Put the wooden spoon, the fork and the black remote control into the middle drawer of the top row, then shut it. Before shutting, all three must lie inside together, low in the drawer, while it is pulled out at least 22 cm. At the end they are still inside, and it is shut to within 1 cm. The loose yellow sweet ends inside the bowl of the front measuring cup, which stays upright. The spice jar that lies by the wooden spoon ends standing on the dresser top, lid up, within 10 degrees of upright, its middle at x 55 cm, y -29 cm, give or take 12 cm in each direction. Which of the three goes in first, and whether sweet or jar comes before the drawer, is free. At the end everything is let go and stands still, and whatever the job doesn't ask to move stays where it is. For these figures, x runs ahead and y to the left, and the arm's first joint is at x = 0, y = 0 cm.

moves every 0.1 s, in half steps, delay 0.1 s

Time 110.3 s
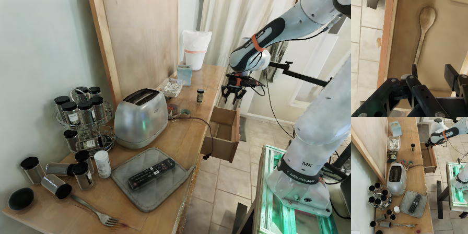C532 R584610472496600502401496512044e621484375

R438438440502474494500
R439464438503478493500
R440478439501480492500
R440488439501482492500
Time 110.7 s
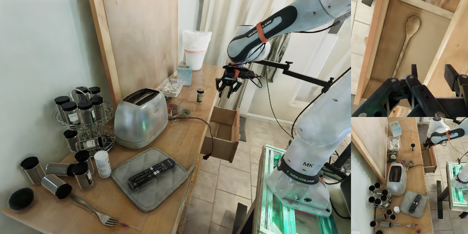C532 R571600465495600503400495498044e625483366

R440492439503484493500
R438496440502488494500
R436498440502490494500
R434498439502490496500
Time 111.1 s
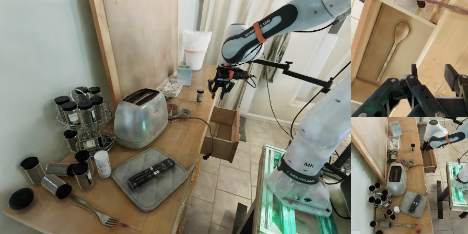C532 R559599456496600504401496486044e624483364

R432498440503490497500
R432498438503490499500
R430498437503490499500
R430498439503492499500
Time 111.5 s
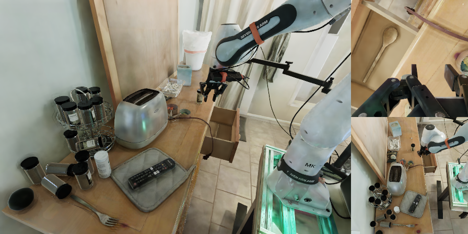C532 R547598447496600504403497477044e623483363

R430498439503492499500
R428498438502492501500
R427498440504492502500
R427496440504490502500
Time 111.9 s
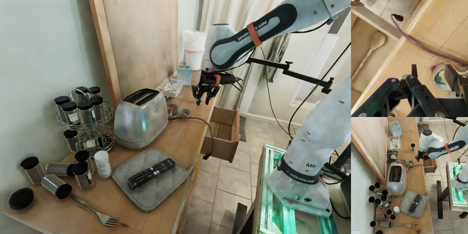C532 R538598438496600504404497471044e622483362

R427496440504490502500
R426496438502490501500
R427498436502492501500
R427498434502492501500
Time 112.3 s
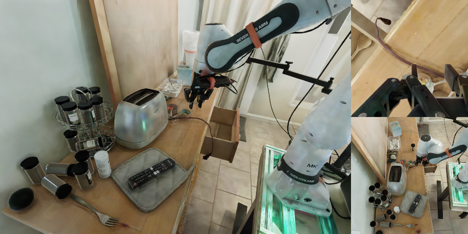C532 R527597426494600506408497462044e621483360

R427500434502492501500
R430500433502490501500
R431500431502490501500
R432500429502490501500
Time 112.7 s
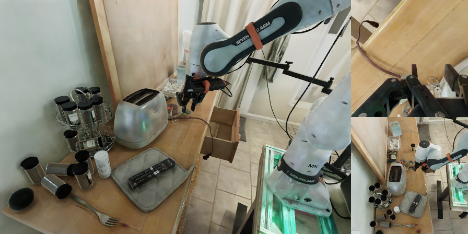C532 R518596415494600506411497454044e620483359

R432500427502492501500
R434500424502492501500
R436500422502492501500
R439500421502490501500
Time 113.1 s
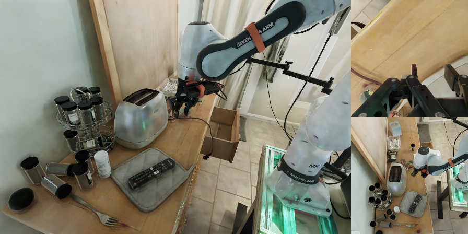C532 R510596402493599507415497447044e618483359

R441500422502490501500
R441500422502490501500
R440500424502490501500
R438500423503490499500
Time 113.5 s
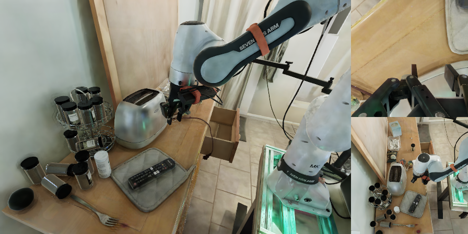C532 R503595389491599507420497440044e616484358

R438500425503490499500
R436502424503490499500
R437502427503490497500
R438504430505490498500
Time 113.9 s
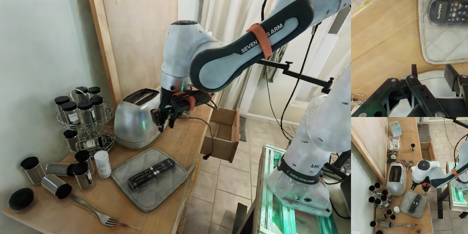C532 R495594376489599505425496434044e612484359

R436504429505490498482
R436506429505490498482
R435506431506490496484
R433506430506490496493
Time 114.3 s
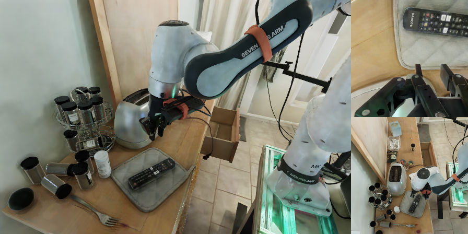C532 R487594364488599506430496428025e606485360

R433508432506490496500
R431508431506490496500
R431510431506490496500
R429510430506492496500
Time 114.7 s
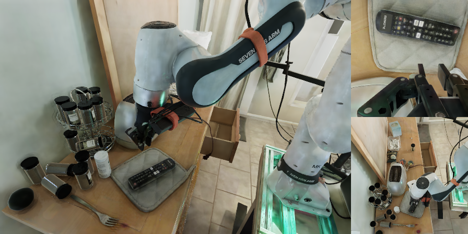C532 R480594353487599506436496423025e600487362

R428510432505492498500
R427512434505492498500
R429512437505492498500
R430514439506492496500
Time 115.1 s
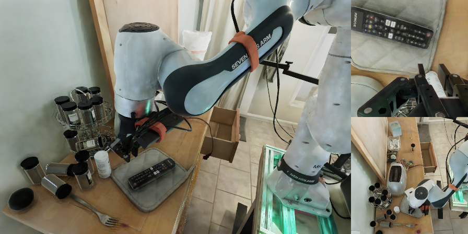C532 R472594341486599505442497419025e591490364

R428514438506492496500
R427514440505492498500
R428516443507492499500
R442514462507496499500
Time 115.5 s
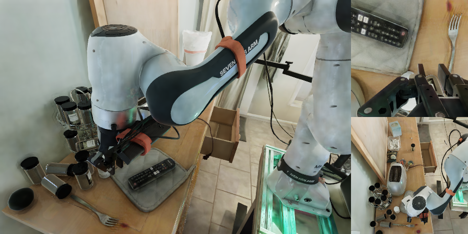C532 R463595329486599505449497414025e581495365

R448514468507498499500
R454512475507500499500
R456512480507500499500
R460512482507502499500
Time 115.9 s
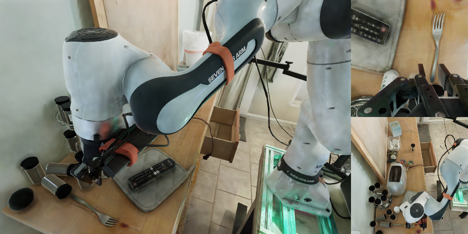C532 R458596324486599504453497412025e575499364

R467512491509502499500
R470512494509504499500
R473510498509504499500
R474510500509504499500
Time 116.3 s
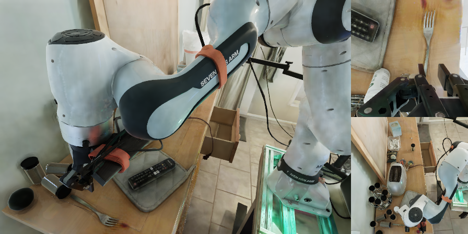C532 R455596319487599503455497411025e571502364

R474510500508504501500
R474512500508504501500
R477512504509504499500
R480512507509504499500
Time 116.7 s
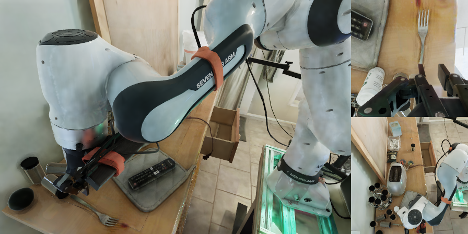C532 R453596317486599503456497410025e569503363

R483510510509504499500
R486510514509506499500
R487510516511506500500
R489510517511506500500
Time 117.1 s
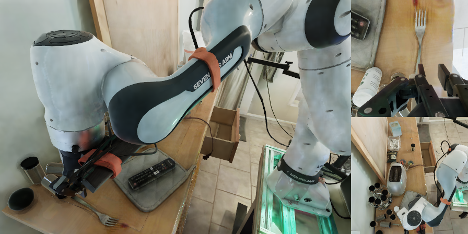C532 R452596317487599503456497410025e568504363

R489510517510506502500
R489510517508506501500
R489510517508506501500
R489510517508506501500
R489510517508506501500
R489510517508506501500
R490510513508506501500
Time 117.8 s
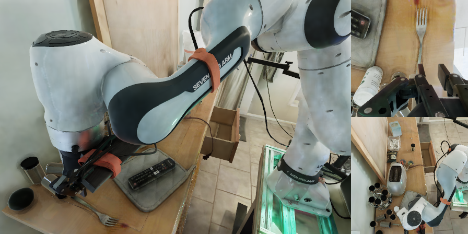C532 R452597318486599505455498410025e568504363

R493506506506504500500
R496504500
hold
hold
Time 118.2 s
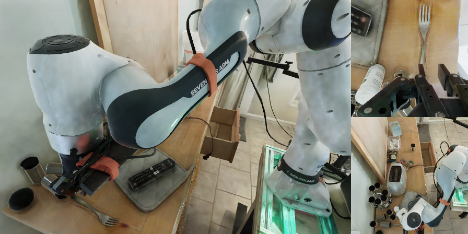C532 R451598318486599507454500411025e567505362

hold
hold
hold
hold
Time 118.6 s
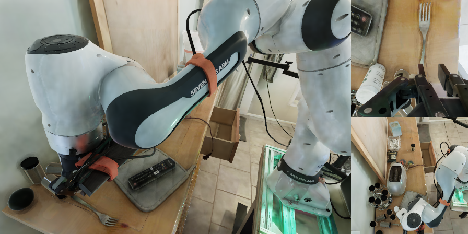C532 R451598319486599507454500411025e567505362

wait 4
R503522499500498500500
R506546496
R507570494500496500500
R507586492
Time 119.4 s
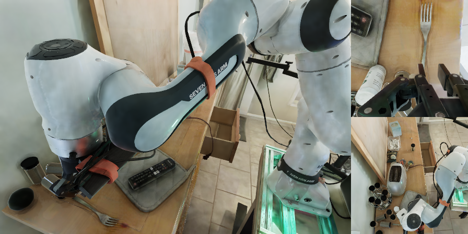C532 R451601319487599509454502411025e566507362

R505592493
R504592495497496503500
R503574497
R502558496
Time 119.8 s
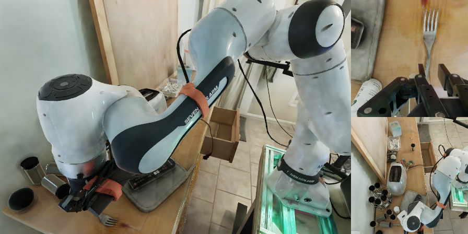C532 R452615318488599509456502410025e562510362

R502544496
R502536496
R502532496
R503530497
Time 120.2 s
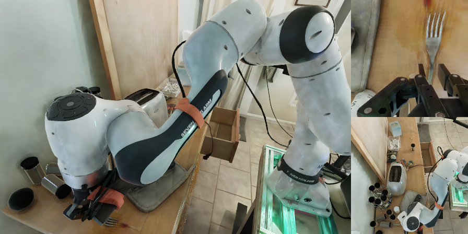C532 R452621318488599508456502410025e560512362

R503522497
R503512497
R503506497
R503500497
